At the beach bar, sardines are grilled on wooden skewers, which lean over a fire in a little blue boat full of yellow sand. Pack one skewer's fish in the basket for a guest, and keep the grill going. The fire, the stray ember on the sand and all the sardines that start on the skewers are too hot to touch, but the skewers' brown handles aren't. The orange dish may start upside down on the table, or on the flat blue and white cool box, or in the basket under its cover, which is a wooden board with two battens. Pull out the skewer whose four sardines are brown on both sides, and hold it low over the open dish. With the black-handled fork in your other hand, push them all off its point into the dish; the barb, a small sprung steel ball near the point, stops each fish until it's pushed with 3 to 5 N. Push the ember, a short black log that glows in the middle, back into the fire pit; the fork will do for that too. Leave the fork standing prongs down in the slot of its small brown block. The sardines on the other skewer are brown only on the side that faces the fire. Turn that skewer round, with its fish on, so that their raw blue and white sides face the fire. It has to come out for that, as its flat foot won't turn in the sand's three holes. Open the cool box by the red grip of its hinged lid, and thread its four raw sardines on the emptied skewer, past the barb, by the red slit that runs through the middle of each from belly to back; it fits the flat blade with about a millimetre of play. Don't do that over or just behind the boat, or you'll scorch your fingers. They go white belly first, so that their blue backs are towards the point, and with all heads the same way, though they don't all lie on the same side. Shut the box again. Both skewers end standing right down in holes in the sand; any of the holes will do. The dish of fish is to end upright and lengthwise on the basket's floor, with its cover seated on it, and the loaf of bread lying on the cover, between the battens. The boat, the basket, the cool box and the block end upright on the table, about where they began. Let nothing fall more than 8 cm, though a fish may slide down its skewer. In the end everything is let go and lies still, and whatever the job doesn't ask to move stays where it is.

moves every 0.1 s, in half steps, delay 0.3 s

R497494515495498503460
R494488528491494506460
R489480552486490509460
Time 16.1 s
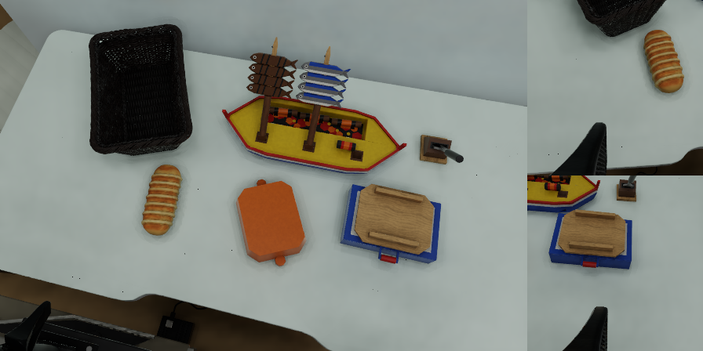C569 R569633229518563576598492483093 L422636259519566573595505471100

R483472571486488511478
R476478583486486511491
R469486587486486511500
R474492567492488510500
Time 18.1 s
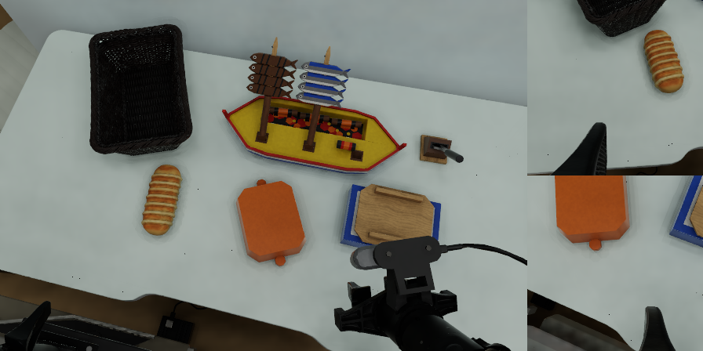C569 R534653264484590541598509518044 L422636259519566573595505471100

R446556535488494494500
R448556534488496494500
R452560531488496494500
R456566531490496494500
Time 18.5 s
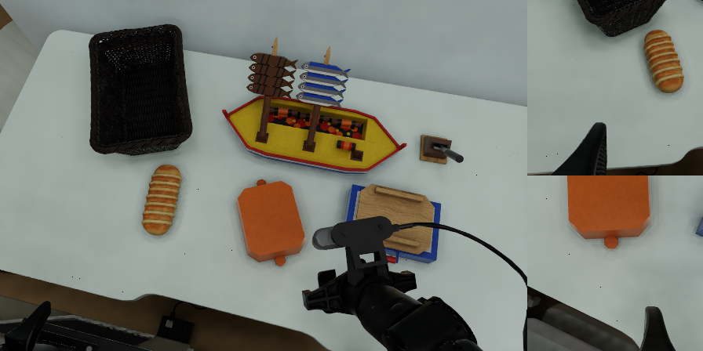C569 R525662269485594532598508520044 L422636259519566573595505471100

R457568528490496494500
R459572526490496494500
R462576523490496492500
R464576521490496492500
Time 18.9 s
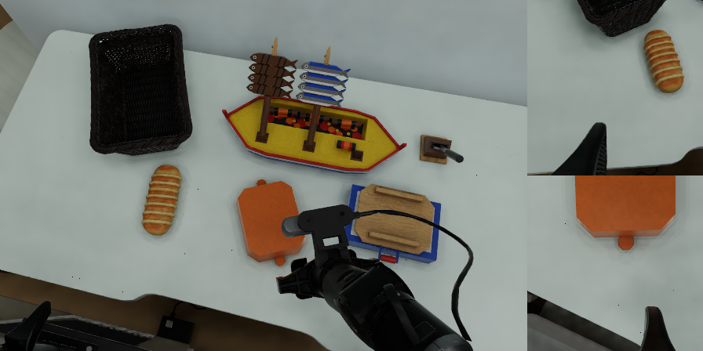C569 R518675273489597523598506521044 L422636259519566573595505471100

R469578515490496494500
R472572512492496494500
R476564512493496495500
R479552509495498497500
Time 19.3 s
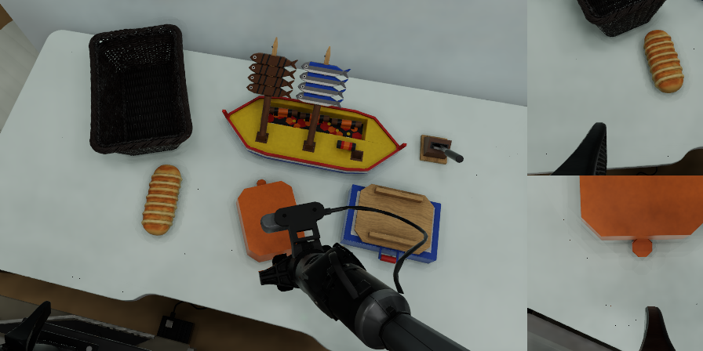C569 R513688275494599515597503522044 L422636259519566573595505471100

R486534509
R487528505498498498500
R487526505
R489526505498498498500
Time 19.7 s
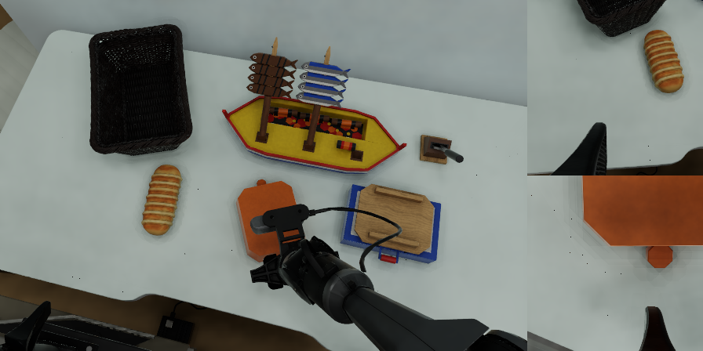C569 R512696275496599512597501523044 L422636259519566573595505471100

R490524502
R491520504
R488520503500498498500
R489520505
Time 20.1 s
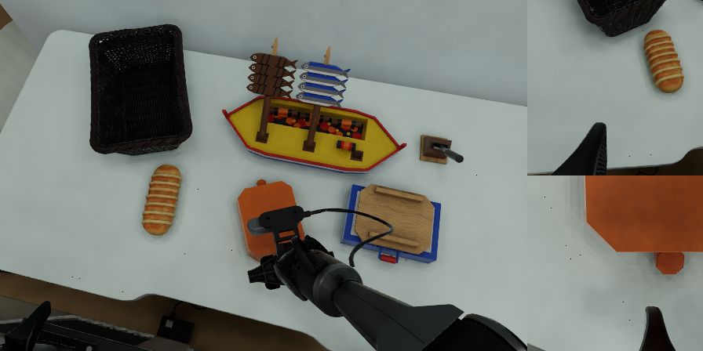C569 R511700275497599510597500524044 L422636259519566573595505471100

R491518504
R495512503
R495508503
R493504504
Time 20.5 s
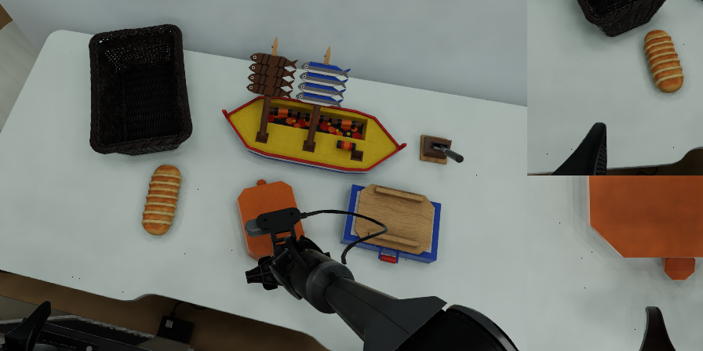C569 R510703275498600509597500523044 L422636259519566573595505471100

R495504505
R495504505
R495504505
R497502503
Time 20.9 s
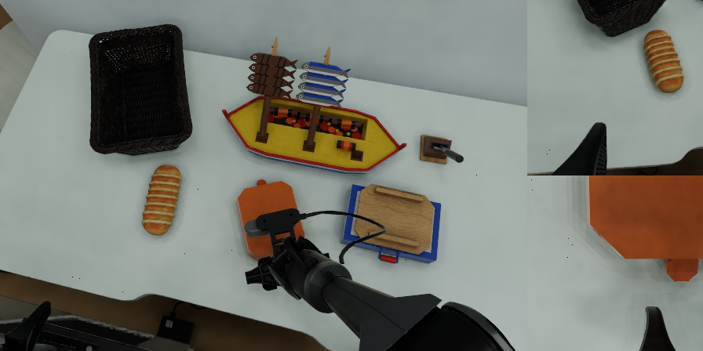C569 R510703275498600509597500523044 L422636259519566573595505471100

hold
hold
hold
hold
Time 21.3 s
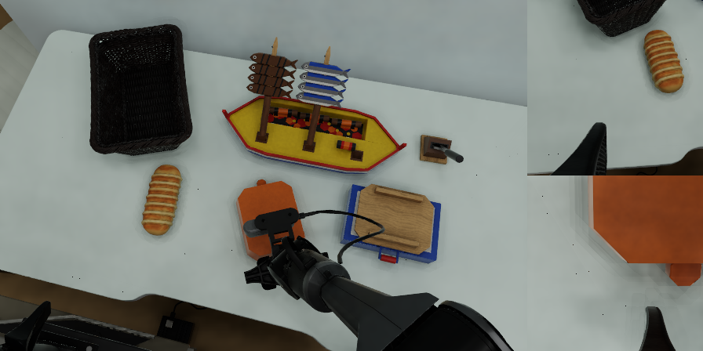C569 R509703276498600510597499524044 L422636259519566573595505471100

R498516509
R496530517498502500500
R496540526
R498544529500502502500
R501528522 L515492513502504491460
R505514513 L530484526506508482460
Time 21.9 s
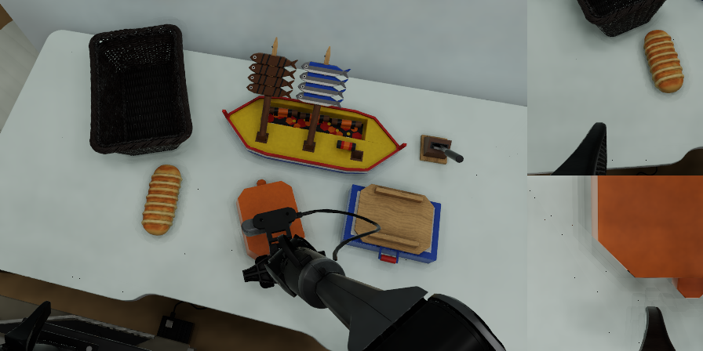C569 R508708278498600509597499525044 L422636259519566573595505471100

R503502505500502500460 L552474539507512470460
R503498503500502500460 L568466548510514461470
R502498502500502500471 L553474535507510470483
R502500502498502500480 L555472533505510466495
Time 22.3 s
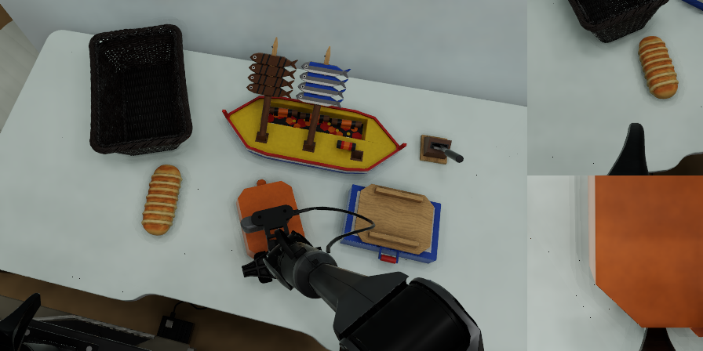C569 R508711280498600510597500525029 L426634262525563574595500467053

R502500502498502500480 L563468533504510462500
R502470500498502500480 L573464535502512454500
R504442499 L577460534501512451500
R501416496499502506490 L574462528497510451500
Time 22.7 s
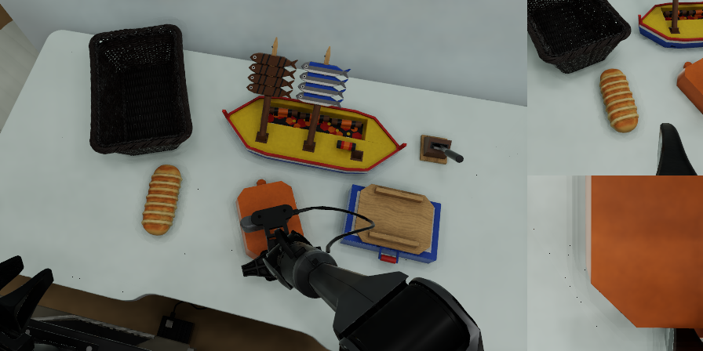C569 R508711280498600510597500524020 L436629268543553573590482460036

R497400495501504512490 L569462525496508454500
R495420497501502514490 L551470517496506464500
R496424491499504521490 L548472514494506464500
R495420485498506529490 L550474513492506463500
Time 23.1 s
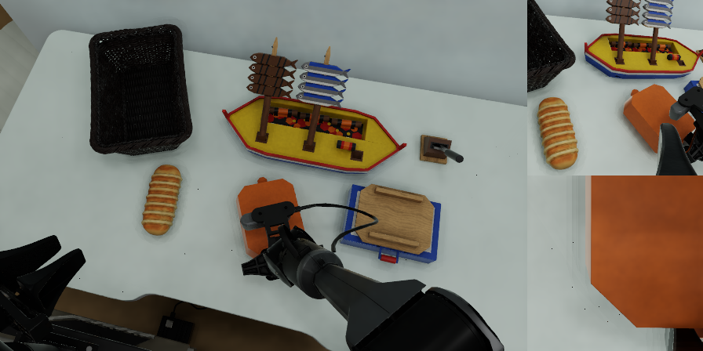C569 R507702279496600509597502524020 L446624272558542570582463455036

R493426485498506527490 L543476511493504469500
R487420487499506533490 L543476511491504467500
R486414485500504537490 L547474510490504463500
R489426486499504531490 L539478510491502467500
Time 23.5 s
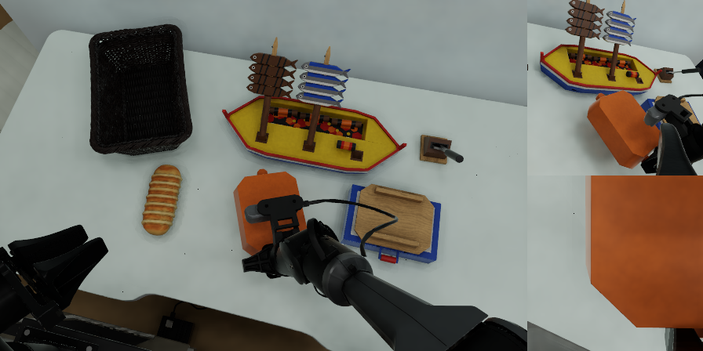C569 R506690277483598508597515519020 L454621274567533566572448454036

R487422487499504533490 L539476508488502466500
R486416483500504537490 L541476507486502464500
R488428484501504533490 L534480507489502470500
R484422485500504535490 L532480507487500468500
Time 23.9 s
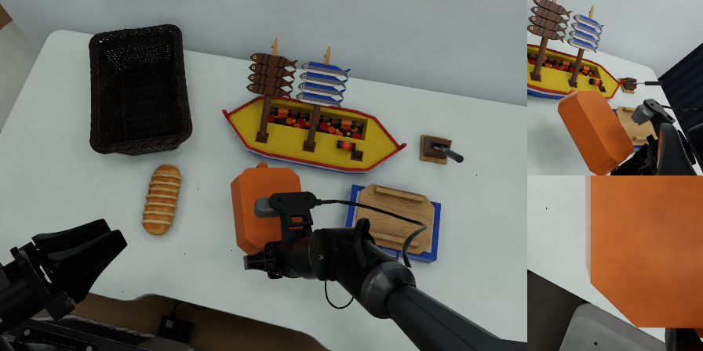C569 R504680276467594507594532516020 L460618275573525563561435455036

R484414483500504537490 L535480509484500467500
R486424485501504533490 L528484508485500471500
R486418485502504534490 L528484508485498469500
R485412481500504537490 L530484507484498467500
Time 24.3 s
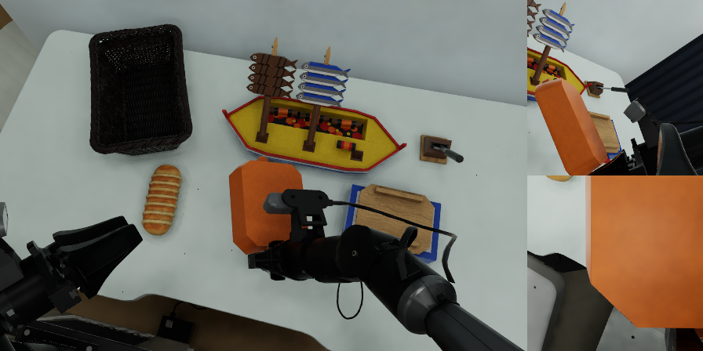C569 R502667274448585509586551511020 L467614275579516560546421460036

R486424483501502533490 L524486507486498473500
R483418481502502534490 L522486507483498471500
R483410479501502539490 L524488505480498468500
R486420483502502534490 L521492503484498473500
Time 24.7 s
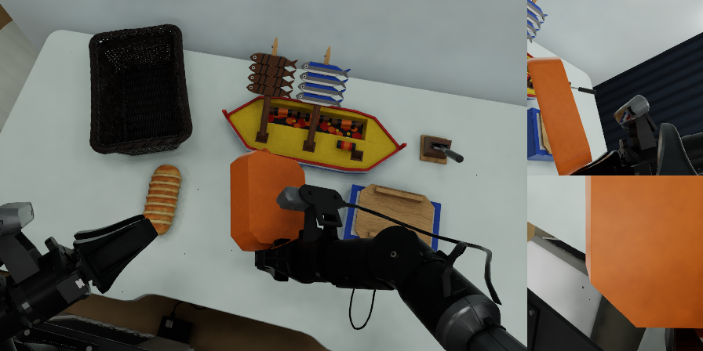C569 R500657272436576511577563507020 L471613275581509558534412466036

R483416481502502536490 L519490504483498471500
R483408479503504538490 L520492506483496469500
R485420481502502534490 L515494505484496473500
R485412479502502536490 L513494503484496473500
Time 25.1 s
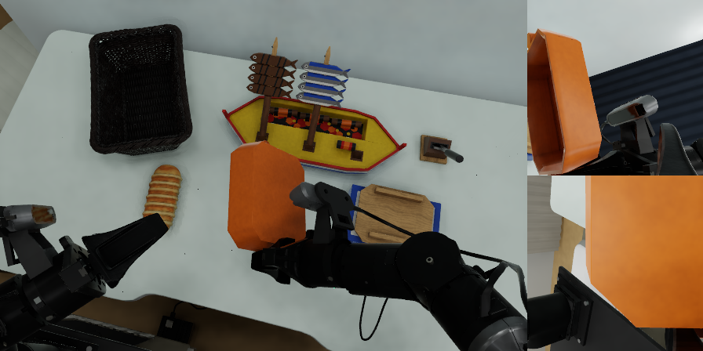C569 R499647270425565512566575503020 L474611276581502558521405475036

R484406477503502540490 L513494503483494469500
R487418478504502536490 L511496504484494473500
R485418481506500534490 L507496505483494469500
R488422482505500532490 L505498503482494467500
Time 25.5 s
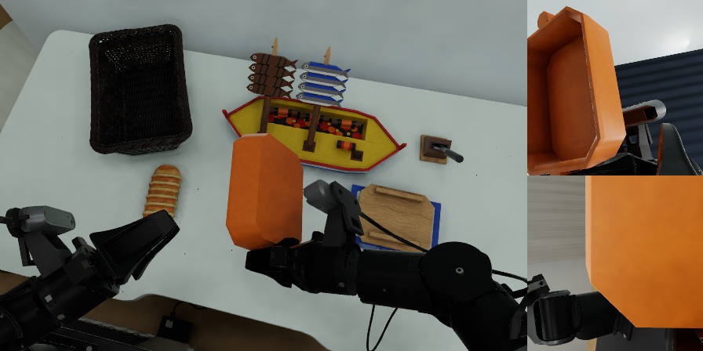C569 R497635268415551515551586499020 L477611275580496559505401486036

R490436484506500525490 L504498501486494474500
R493454485506498517490 L510494508488494474500
R495470489507498511490 L518492516489492472500
R497476488506496509490 L513492513491496477500
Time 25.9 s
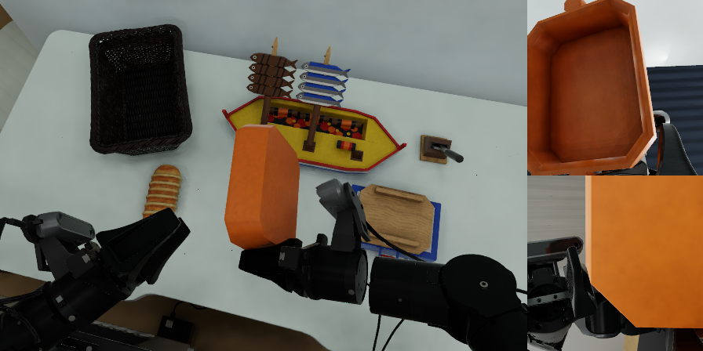C569 R495626267409538518538592497020 L479611275578489562490401495036

R497478488506496507490 L514488509499498486500
R496476491508496506490 L517488511
R496480493508496506490 L517488513
R497488495505498505490 L518486514
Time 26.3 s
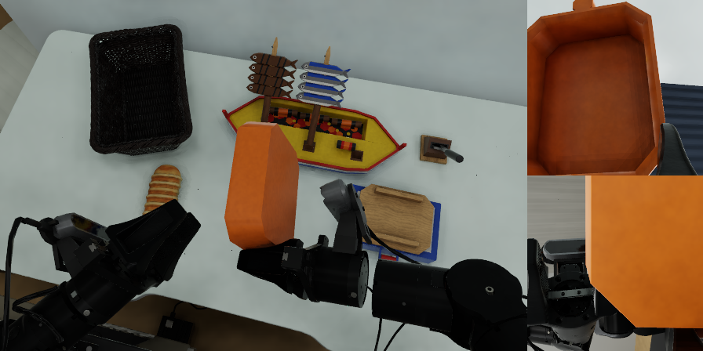C569 R495625266409536518536593497020 L481611277574485565479402501036

R500494498 L515486513
L515486513
L517488513
L512492508
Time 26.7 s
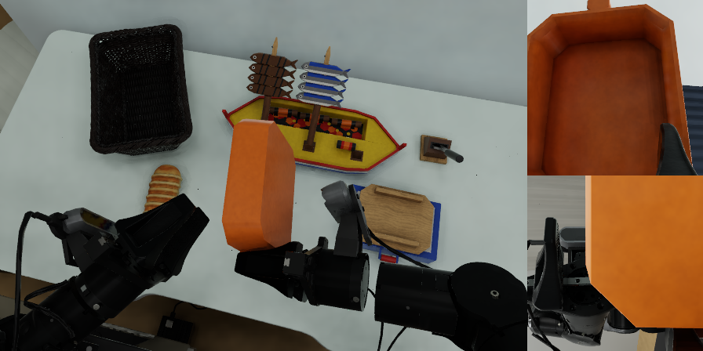C569 R494623265407533518533594500020 L483610280574484565479402500036

L509496504
L507498503
L505498503
L504496501
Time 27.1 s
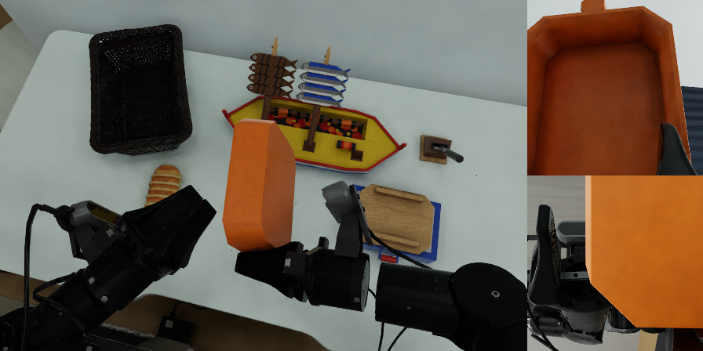C569 R494622265407533518533594500020 L485610281574484565479402500036

L504496501
L504496501
hold
hold
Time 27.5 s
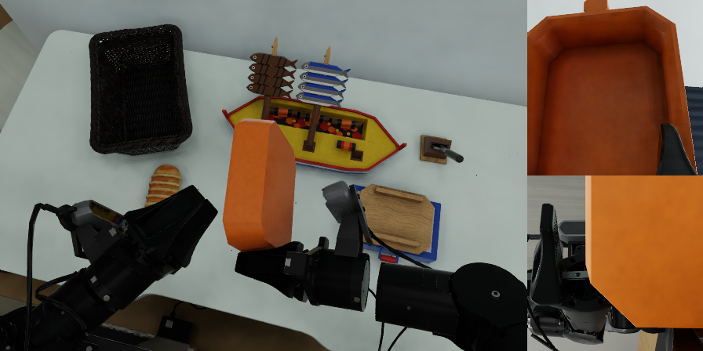C569 R494622265407533518533594500020 L485609281574484565479402500036

hold
hold
L513500511498502502500
L526498523
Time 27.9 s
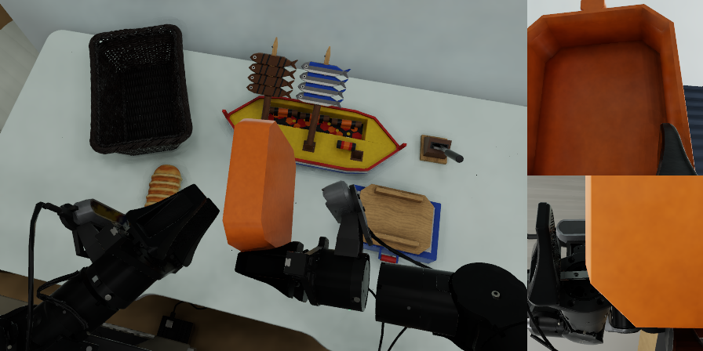C569 R494622265407533518533594500020 L485609281574483565478402499036

L535496527
L534498525498504500500
L527498520
L517498513
L512498509498502500500
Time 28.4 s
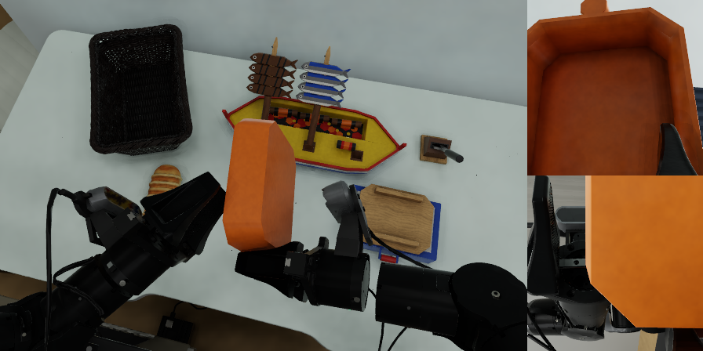C569 R494622265407533518533594500020 L490609285574485565480402500036

L510498510
L513500511
L515500511496502501500
L513498511
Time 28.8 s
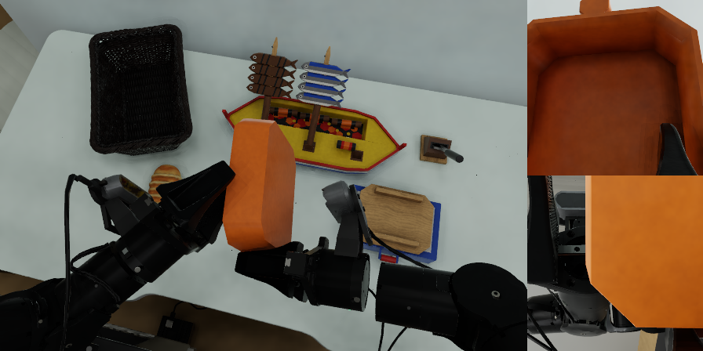C569 R494622265407533518533594500020 L493608288575485564480402501036

L512498509
L508500506
L502500502
L500500500500500500463
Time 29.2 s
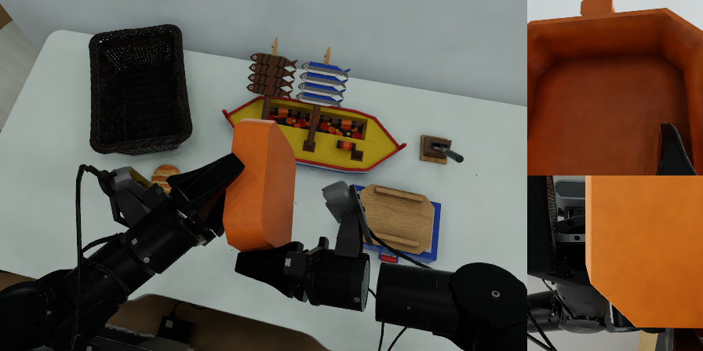C569 R494622265407533518533594500020 L495608290576487564481402502036

L498498500500500500463
L498498500500500500479
L498498500500500500492
L498498500500500500492
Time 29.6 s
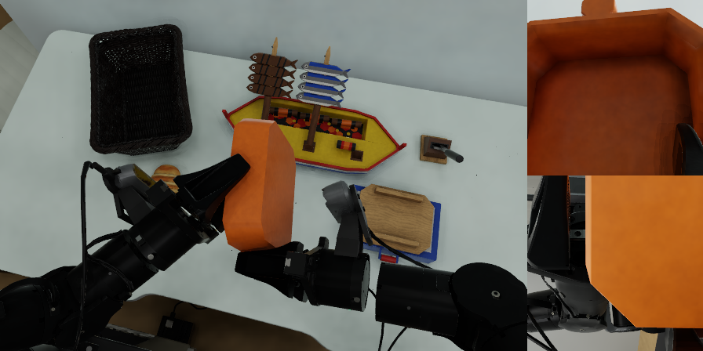C569 R494622265407533518533594500020 L496609290576487564481402502008

L498498500500500500492
R500500498500500498522
R500500498500500498522
R500502498498500500517
R500504500 L498490498
R500506500 L498488498
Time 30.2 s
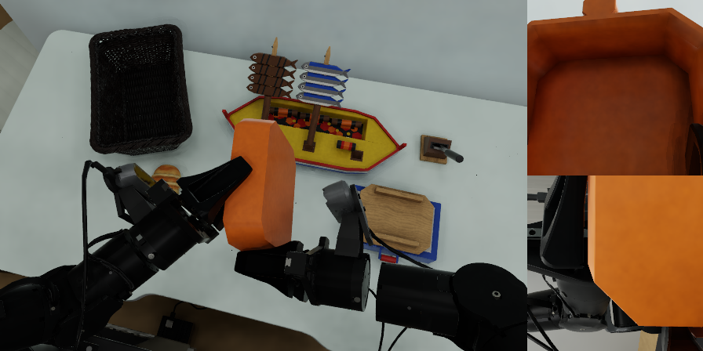C569 R494622265407532518533594501039 L496610290576489564483402504008

R500506502 L498488498
R500506502 L498488498
R521498491 L498490498
R539492481 L498494500
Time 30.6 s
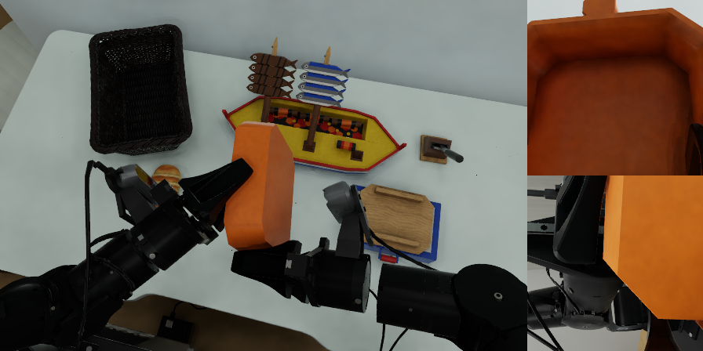C569 R494622265407532518533594501041 L496610290576490564483401504008

R553488470
R557486460
R560508486499500488500
R562528513499502478500
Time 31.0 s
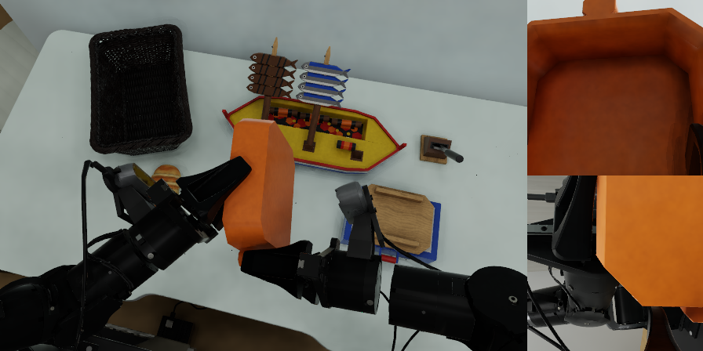C569 R499620264407532519532595500041 L495609290576487564482402502008

R565542532498504472500 L502512502503502505492
R566544545497504470500 L506522501505502511492
R566546549498506472500 L510530500508504517492
R568548548498506472500 L515544501509506523492
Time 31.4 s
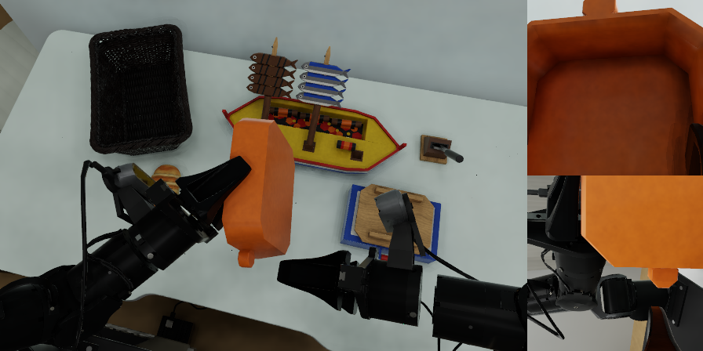C569 R509621264410539520540591501041 L495609290576487564482402502008

R568548548497506470500 L516552500512508528492
R569548550497504470500 L516558498513508530492
R549536536499504478500 L512544499509506523492
R552536538499506478500 L512544499509506523492
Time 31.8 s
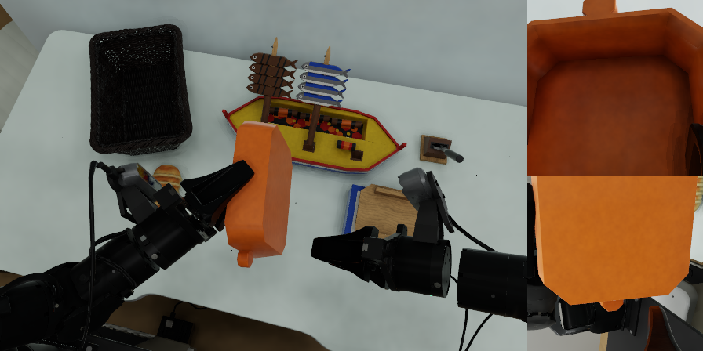C569 R520628271418553522554584499041 L497613290579491561491400497008

R557540544501508475500 L515548501510508526492
R570546554500510471500 L516556500511508530492
R554536541499508478500 L512548499508506525492
R554536541499508478500 L512550499508506525492
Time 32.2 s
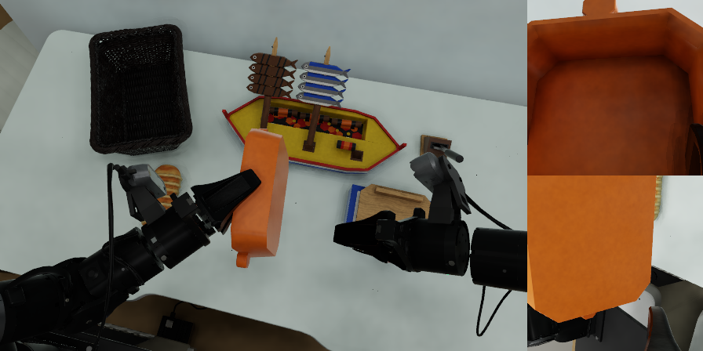C569 R529634278426564522565576498041 L498620290582497557504401490008

R560538546501508475500 L513552501510506526492
R572544553502510471500 L515560501511508532492
R557534542501510477500 L511548502508506525492
R557534542501510475500 L511548502508506525492
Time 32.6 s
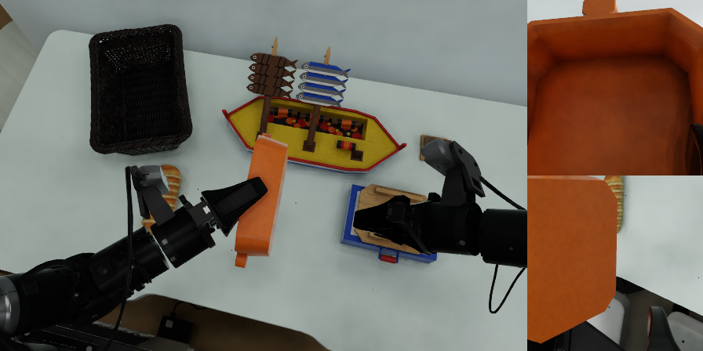C569 R535639282433571522572569497041 L500626290583503555514402484008

R562538545500508473500 L513550503510506526492
R574544553502510471500 L515556503513506530492
R557534542501508477500 L511542504509504523492
R559534542501508477500 L511542504509506523492
